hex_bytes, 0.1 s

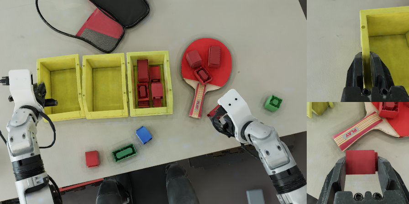R 176 779 180, -44 73 52, 77 0 64, 42. L -314 766 257, -8 60 80, 100 0 10, 11. Camera 838, 0 96 26, 100 0 0

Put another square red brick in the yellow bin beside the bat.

8BF7E8800798883849FFF800800800800800800FFF
